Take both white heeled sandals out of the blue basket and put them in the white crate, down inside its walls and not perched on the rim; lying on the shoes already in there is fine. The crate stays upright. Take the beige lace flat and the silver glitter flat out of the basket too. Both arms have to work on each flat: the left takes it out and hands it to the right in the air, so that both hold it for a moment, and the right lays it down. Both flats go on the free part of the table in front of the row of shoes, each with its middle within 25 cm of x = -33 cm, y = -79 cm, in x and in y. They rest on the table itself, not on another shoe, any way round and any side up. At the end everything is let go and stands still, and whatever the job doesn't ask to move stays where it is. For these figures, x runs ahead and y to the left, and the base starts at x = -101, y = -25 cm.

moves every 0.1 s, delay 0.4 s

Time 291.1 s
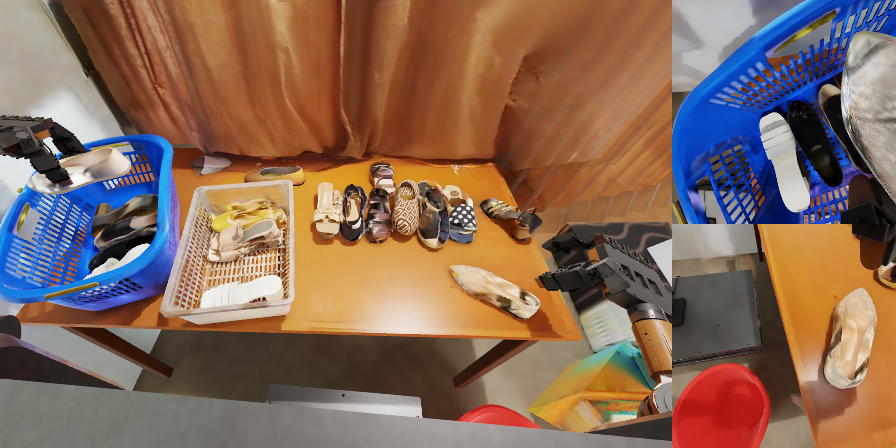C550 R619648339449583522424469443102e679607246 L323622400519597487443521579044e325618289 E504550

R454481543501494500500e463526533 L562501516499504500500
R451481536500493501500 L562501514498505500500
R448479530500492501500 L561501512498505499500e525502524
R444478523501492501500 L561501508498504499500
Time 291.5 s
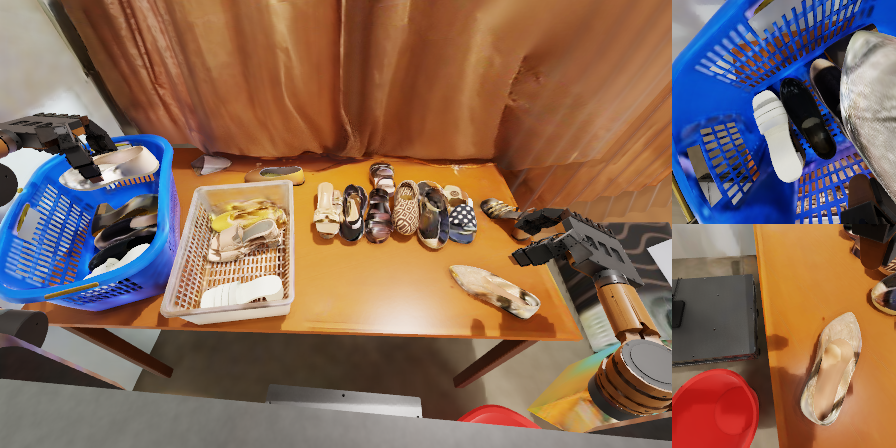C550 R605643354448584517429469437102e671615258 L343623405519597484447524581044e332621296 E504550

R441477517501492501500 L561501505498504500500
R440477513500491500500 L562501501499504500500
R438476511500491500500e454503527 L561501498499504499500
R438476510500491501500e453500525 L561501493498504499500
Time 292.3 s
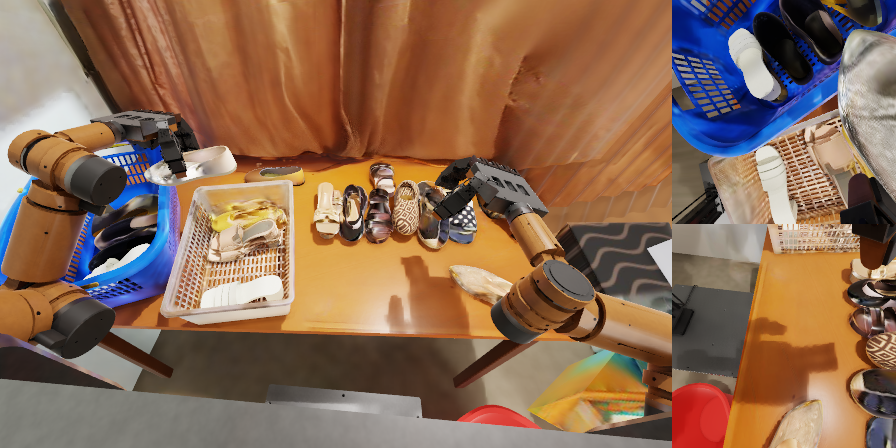C550 R559627375446584504445469422101e637625287 L395625409518595476457530585044e359625312 E504550

R439476510501491500500 L561501484498504499500
R452481507500493500500 L562501484498504499500
R465485505500495500500e483478522 L561501484498504500500e522492506
R482492503e495483518 L561501484499504500500e517490510
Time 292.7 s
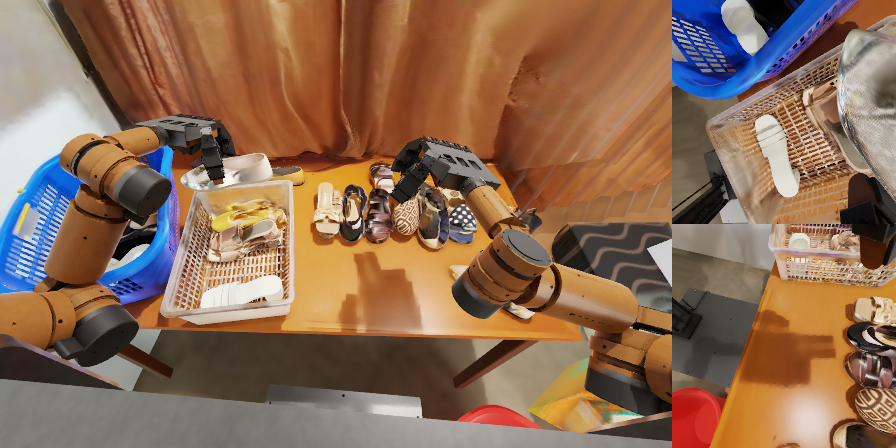C550 R532618379447584496457469415101e619620299 L421626403517595473462532587044e374625313 E504550

R497497502 L559502485499504501500
L560501484499504500500
L561500484499504499500
Re504494507 L548500487499503500500e515485513
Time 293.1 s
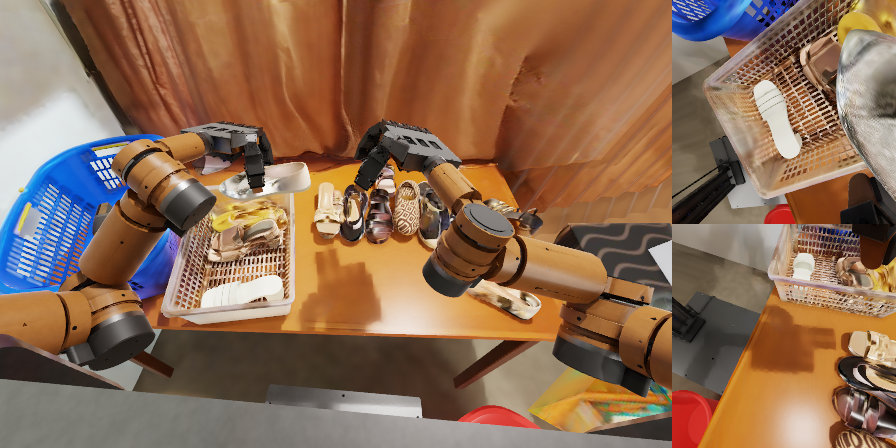C550 R514612382447584491465469412101e608612307 L448627396517593468467536588044e387623314 E504550

Re505493508 L535499490499502500500e505486517
L514500497
L504499500
hold
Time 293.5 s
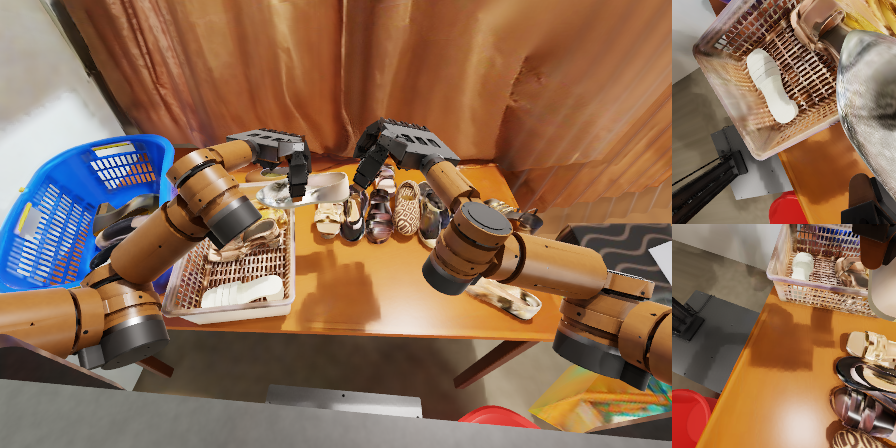C550 R514612382447584491465469412101e609611309 L476628388516592465473538588044e398619316 E504550

hold
hold
hold
hold
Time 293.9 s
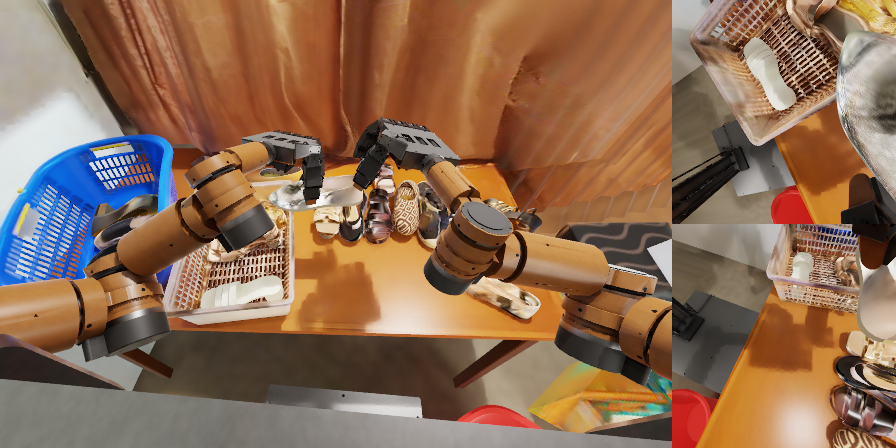C550 R514611382448585491465469411101e610610310 L479628388515592465473538589044e399616319 E504550

hold
R495506500
R490512500
R483520500
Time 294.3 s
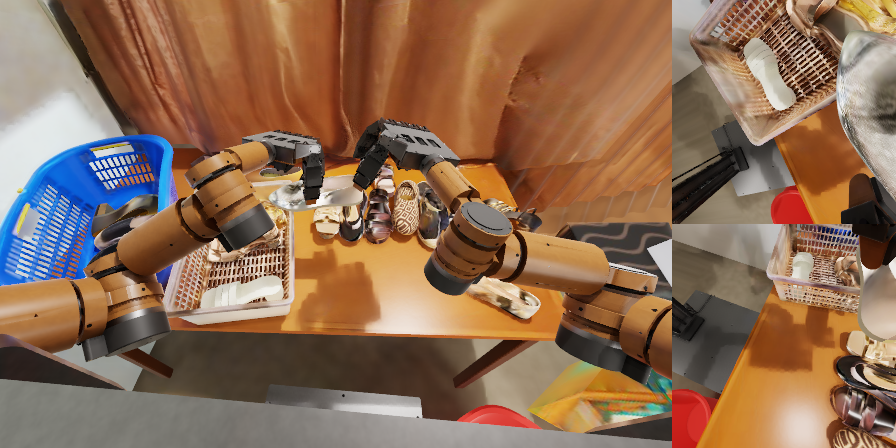C550 R514611382447585491465469411101e609609310 L479628388515592465473538589044e399616319 E504550

R478526500
R480525500e490495500
R484522500e492494502
R490515501
R493511500
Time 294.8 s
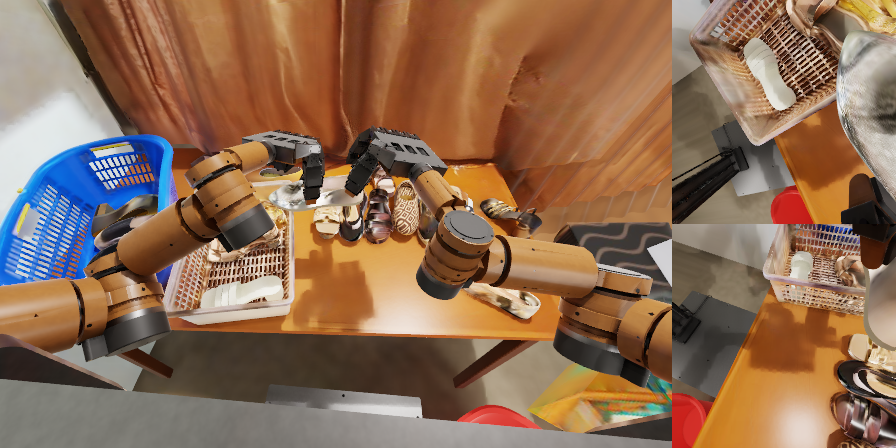C550 R508618383447584491465469412101e607609310 L479628388515592465473538589044e399616319 E504550

R496505501499499500475
R499501502499499500475
R501499505500500500474
R501500506500500500475e501492508
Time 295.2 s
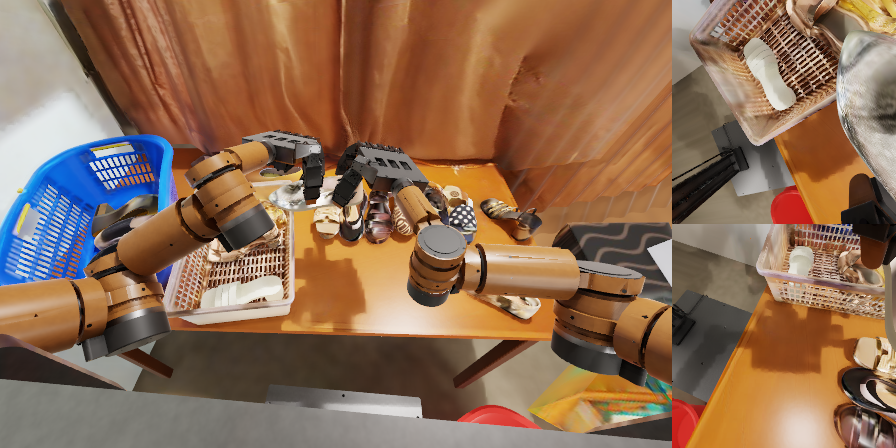C550 R501627383447584491465469412102e603608309 L479628388515592465473538589044e399616319 E504550

R500500506500500500485e502492508
R501499506501500499491
R501499503
hold
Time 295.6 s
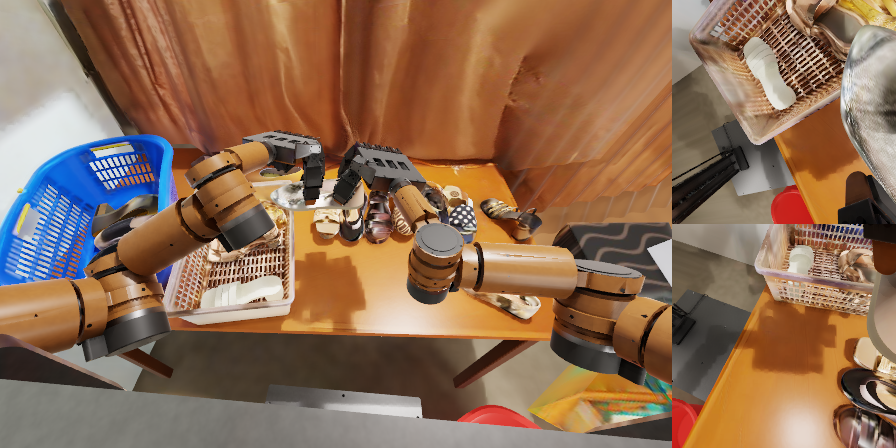C550 R501627384447584490466468412052e603608310 L479628387515592465473538589044e399616319 E504550

hold
hold
hold
L499500497500500500527
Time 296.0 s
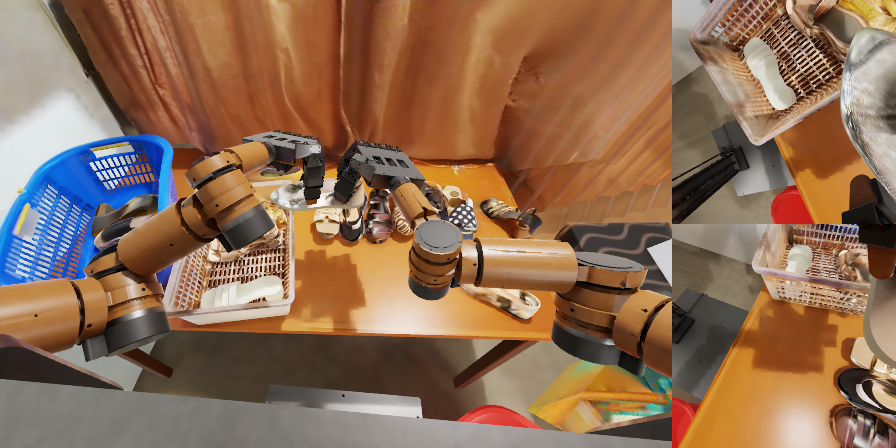C550 R501627385448585490466469411038e603606312 L479628388515592465473538589044e399616319 E504550

L499500495500500500527
L499500493500500500539e489497508
L498500492500500500530e485496512
L492492497501500501510
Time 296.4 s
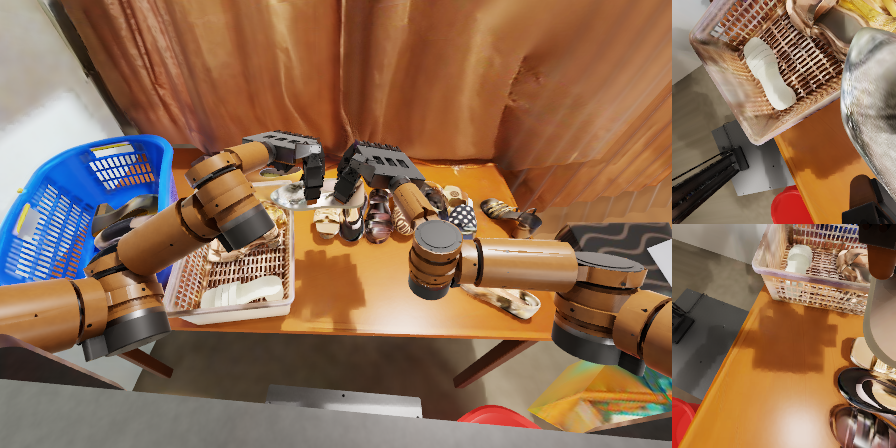C550 R501627385448585490466469411039e603606312 L479628387515592465473538589052e399616320 E504550

L490485499
L485474500
L480467500e489484523
L484471501e487484523
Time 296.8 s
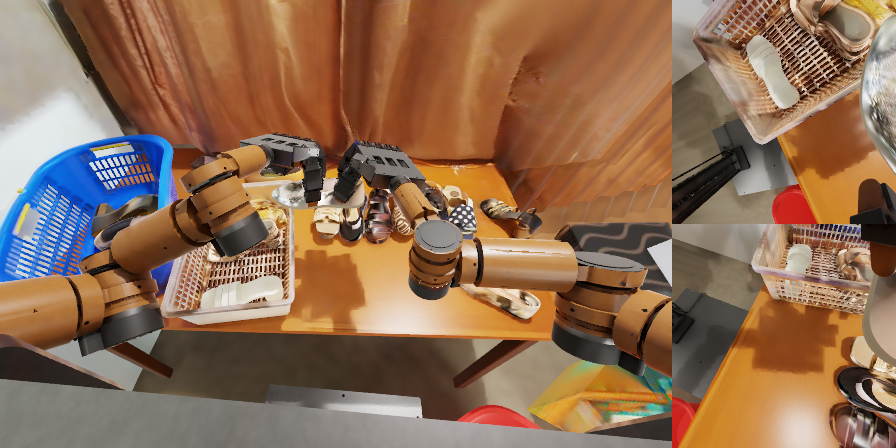C550 R502627386448585490466469411038e603606312 L478627385515593465473538589100e395614323 E504550

L487479502
L494489500
L499497500
hold
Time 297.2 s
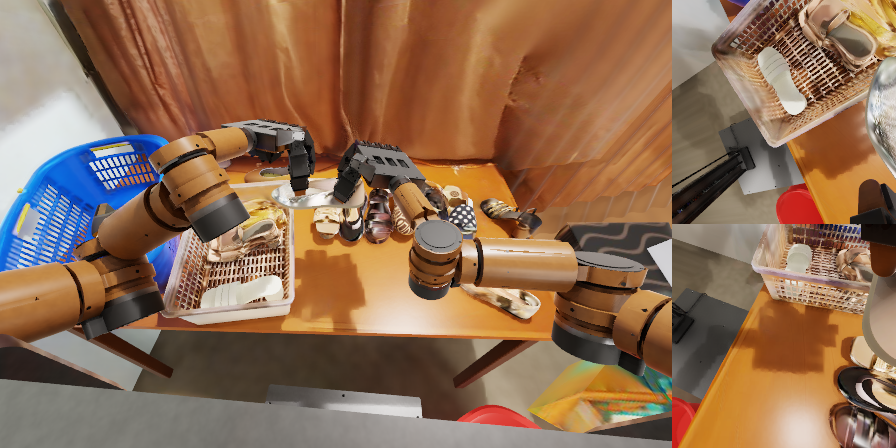C550 R502627386448585490466469411038e603606312 L470616385515593465473538589099e393611328 E504550

hold
R509505493500503500500 L487501504498500501500
R519510487500506501500 L474502509496499501500
R531518478500509501500 L457503515495496502500
